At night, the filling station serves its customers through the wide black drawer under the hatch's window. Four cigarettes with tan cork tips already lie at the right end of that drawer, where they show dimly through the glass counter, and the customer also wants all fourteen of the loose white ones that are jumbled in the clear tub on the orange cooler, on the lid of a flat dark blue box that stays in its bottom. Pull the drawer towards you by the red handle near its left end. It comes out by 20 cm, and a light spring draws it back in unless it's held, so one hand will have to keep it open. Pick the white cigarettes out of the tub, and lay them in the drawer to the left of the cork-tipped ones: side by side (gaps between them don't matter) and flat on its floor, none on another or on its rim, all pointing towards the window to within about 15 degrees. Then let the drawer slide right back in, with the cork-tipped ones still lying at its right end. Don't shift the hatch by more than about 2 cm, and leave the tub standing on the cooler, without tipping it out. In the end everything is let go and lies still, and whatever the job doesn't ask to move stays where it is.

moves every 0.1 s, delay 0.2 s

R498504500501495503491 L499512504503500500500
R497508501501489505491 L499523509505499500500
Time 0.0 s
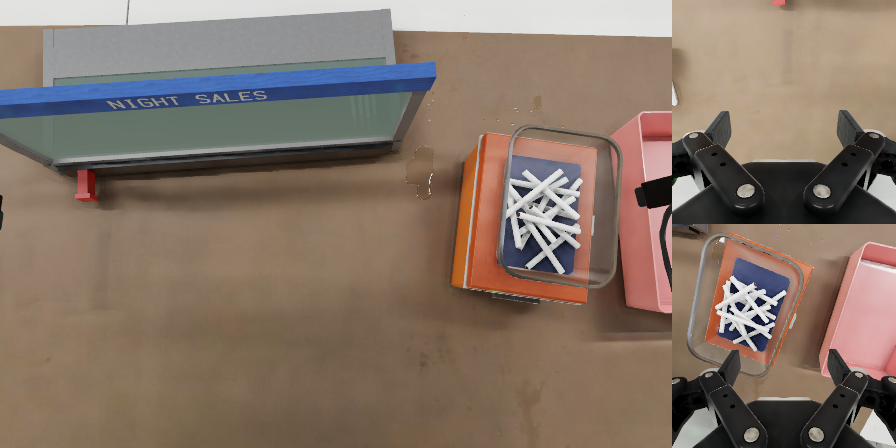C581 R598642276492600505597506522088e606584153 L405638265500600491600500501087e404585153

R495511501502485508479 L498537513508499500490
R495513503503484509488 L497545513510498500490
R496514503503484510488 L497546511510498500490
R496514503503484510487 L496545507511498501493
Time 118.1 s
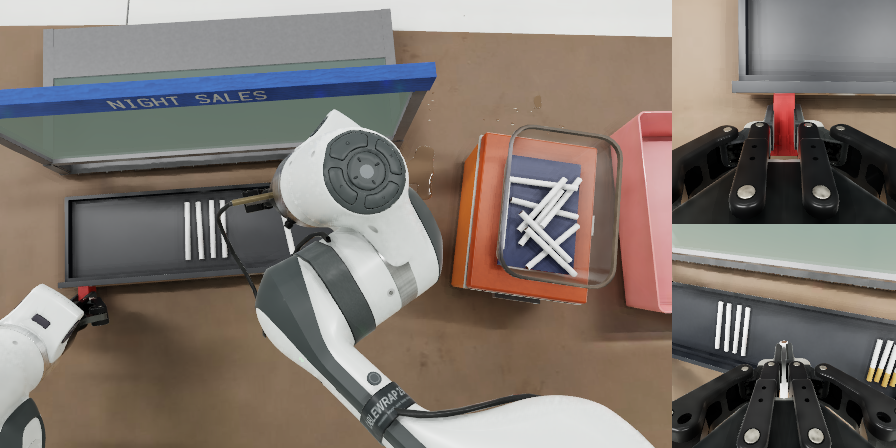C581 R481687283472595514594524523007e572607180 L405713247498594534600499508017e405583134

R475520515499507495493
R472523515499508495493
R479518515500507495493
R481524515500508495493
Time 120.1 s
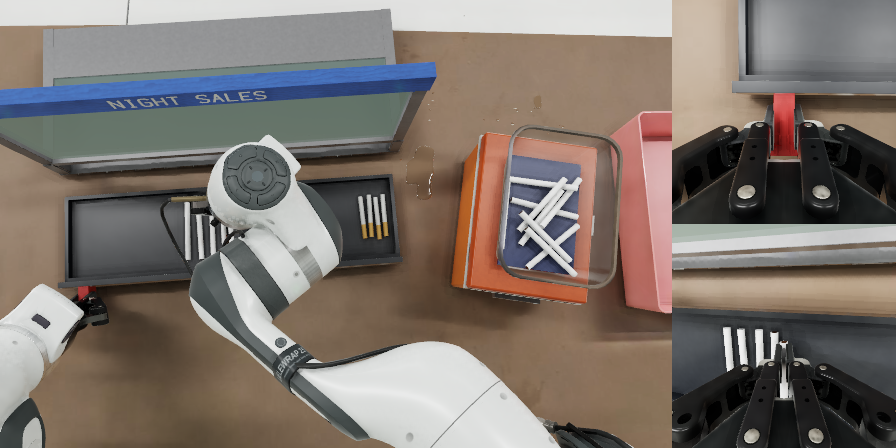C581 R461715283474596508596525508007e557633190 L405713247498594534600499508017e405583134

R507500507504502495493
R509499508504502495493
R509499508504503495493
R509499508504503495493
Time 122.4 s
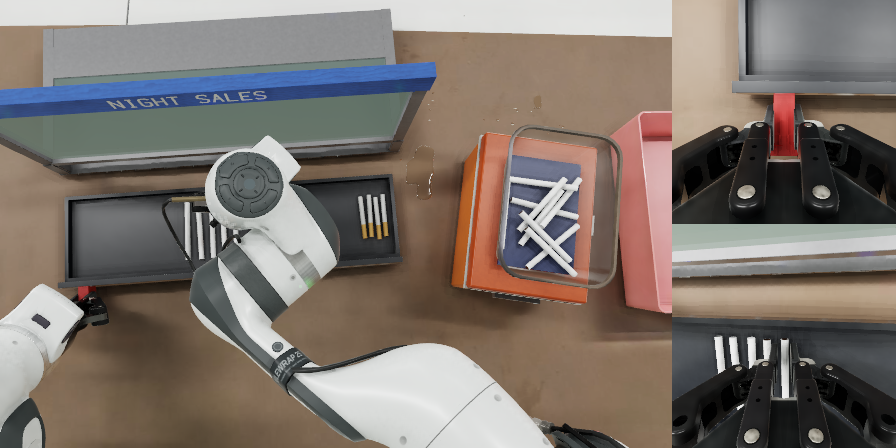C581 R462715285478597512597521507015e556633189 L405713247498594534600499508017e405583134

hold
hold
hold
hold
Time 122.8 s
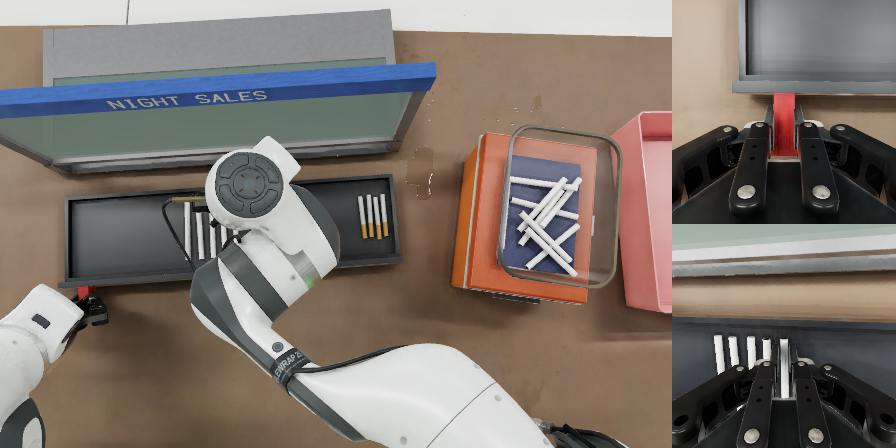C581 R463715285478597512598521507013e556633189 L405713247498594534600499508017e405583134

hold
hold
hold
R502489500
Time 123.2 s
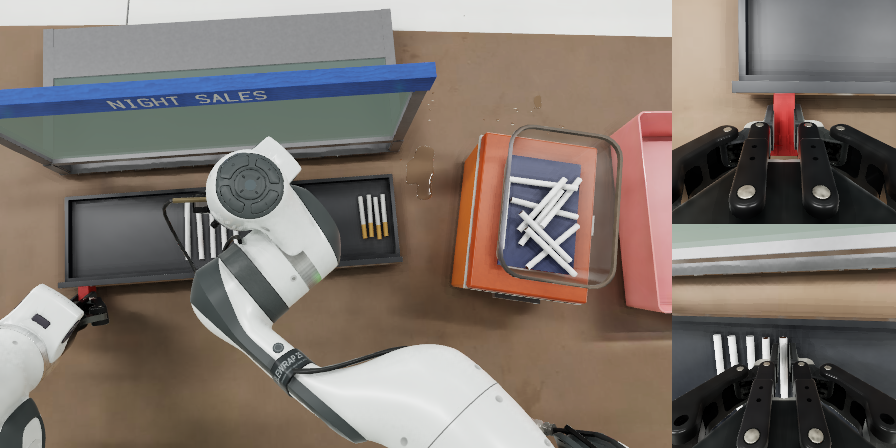C581 R463715285478597512598521507013e557632189 L405713247498594534600499508017e405583134

R504478500
R515462499500506499500
R527452498499512498500
R544447495498515497500
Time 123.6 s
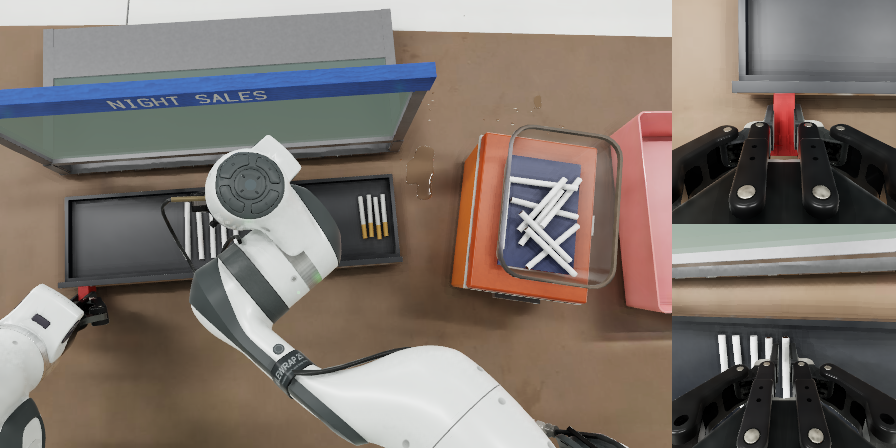C581 R462711285477596514597522506013e558629188 L405713247498594534600499508017e405583134

R555446491498516496500
R563449488498514496500
R567452485498513496500
R569455483498511497500
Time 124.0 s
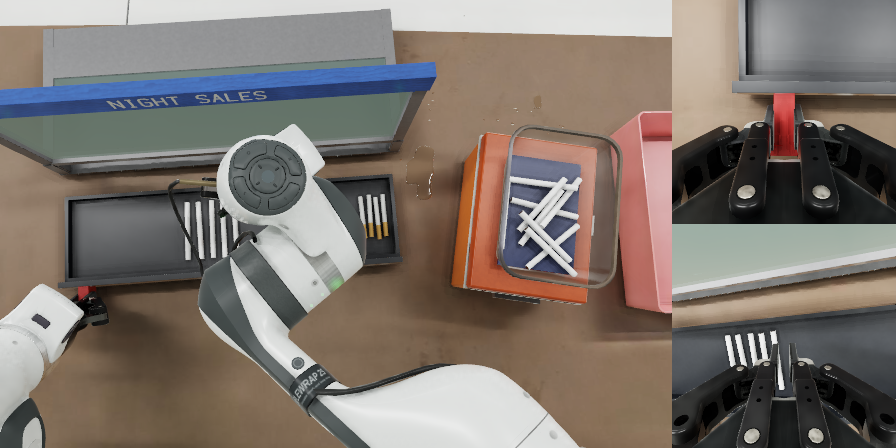C581 R474694286481597517597521491013e563617183 L405713247498594534600499508017e405583134

R569457483498511498500
R569458484498510498500
R569458484498510498500
R569459485498510498500
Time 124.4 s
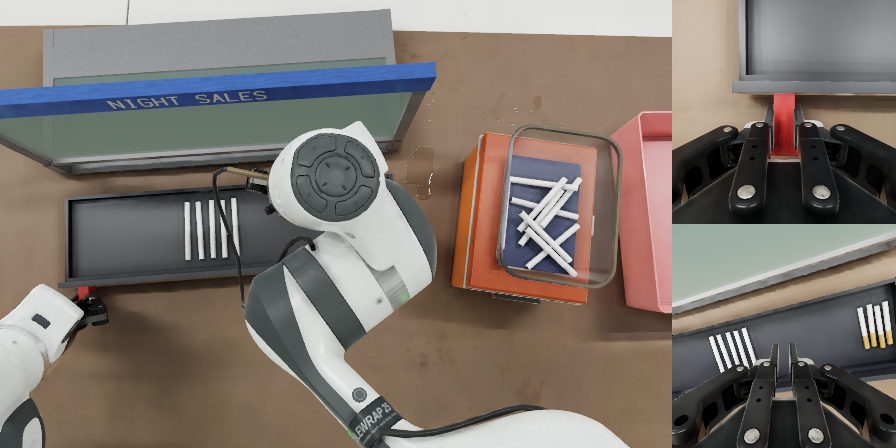C581 R494680284485597518596519480013e573603175 L405713247498594534600499508017e405583134

R568460486498511498500
R561466487499511498505
R554472489499510499505
R548477490499509499505
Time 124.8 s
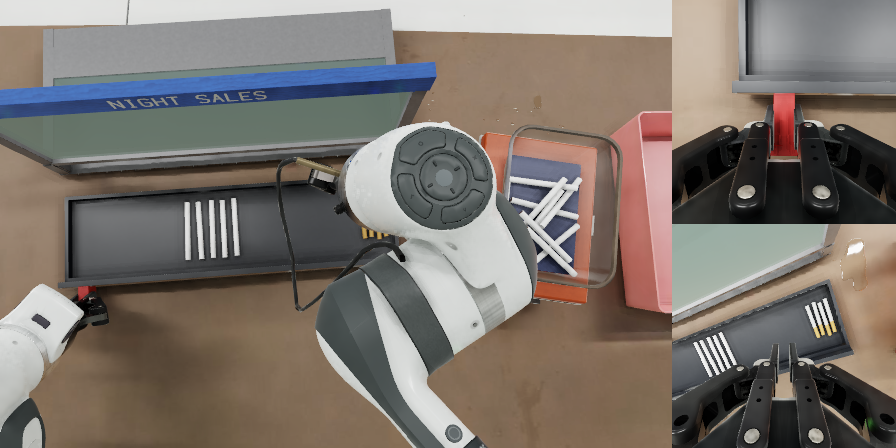C581 R514668281489598519593517469013e584593167 L405713247498594534600499508017e405583134

R533485492499506499500
R533486494499507499500
R535486495499507499500
R542484495499508498500
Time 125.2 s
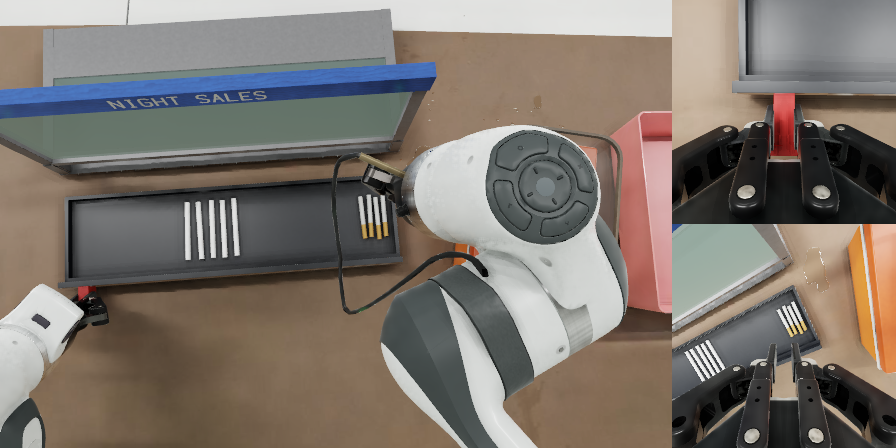C581 R527663278490598519591516461018e591588160 L405713247498594534600499508017e405583134

R534485496500506499500
R536485495500507499500
R538486494500508499500
R544487494500509498500
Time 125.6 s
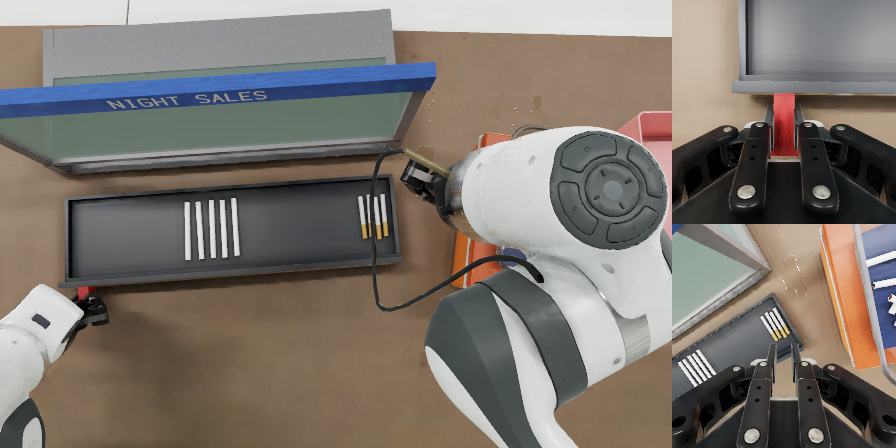C581 R538660277493598519588515455018e595586157 L405713247498594534600499508017e405583134

R535489495500507499500
R536491495500507499500
R539492495500508499500
R544493495500509499500
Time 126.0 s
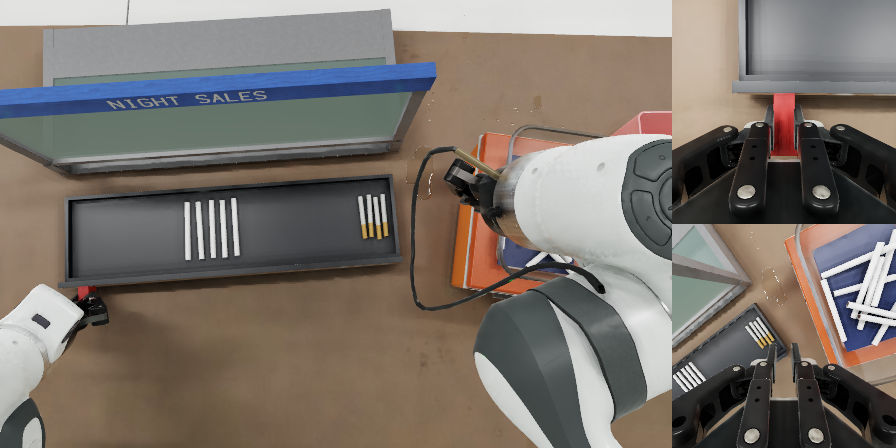C581 R550658275496598520583514447018e600584152 L405713247498594534600499508017e405583134

R535493496500507499500
R536494496500507499500
R535496496500507499500
R535497497500507499500
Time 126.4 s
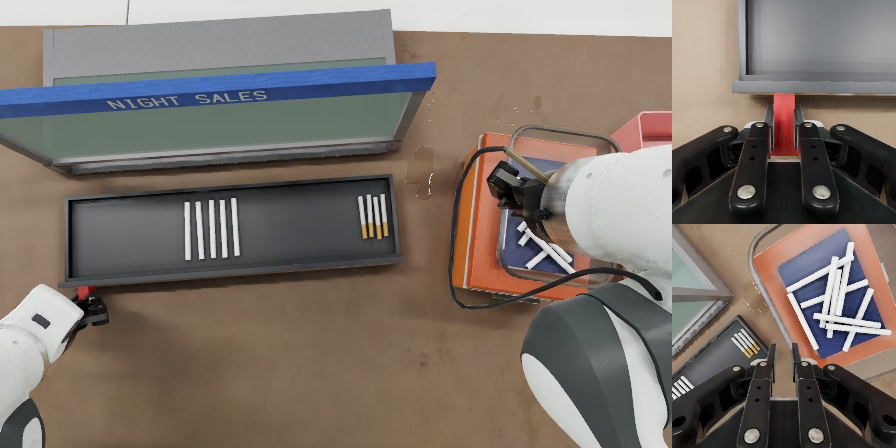C581 R561658274498598519580513441018e603584149 L405713247498594534600499508017e405583134

R532497498500506499500
R524495499501505500500
R519495500501504500500
R515495501502503500500
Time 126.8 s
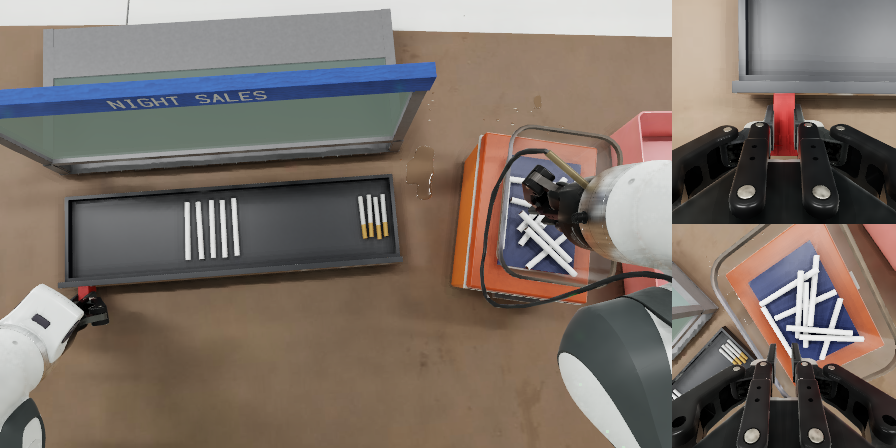C581 R570660272500598518576512436018e606583146 L405713247498594534600499508017e405583134

R514495503502503500500
R513494504502503500500
R512494504502503499500
R512493504502502499500
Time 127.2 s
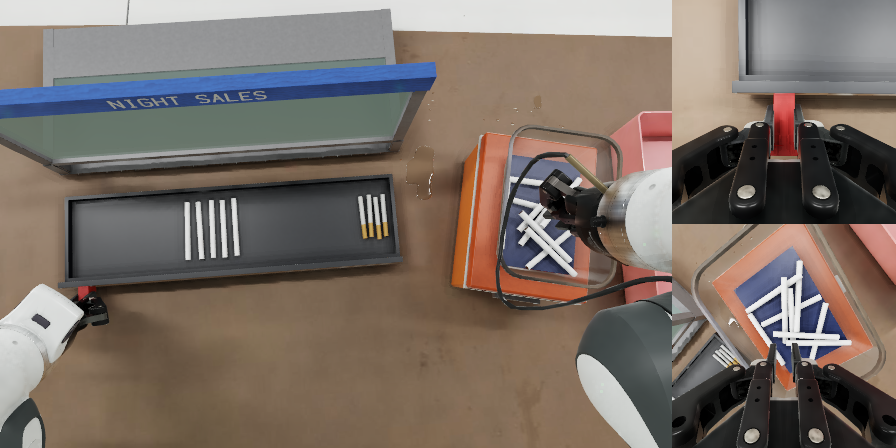C581 R575661271501598518574511433018e607583145 L405713247498594534600499508017e405583134

R511493505
R510493505502502500500
R508492505
R506492506
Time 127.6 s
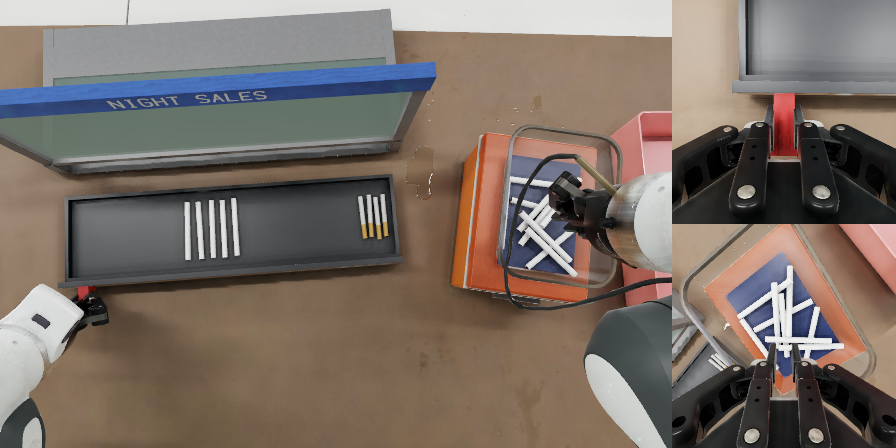C581 R577662271502598518573511432018e608583144 L405713247498594534600499508017e405583134

R503491506
R502491506
R502491506
R502490506
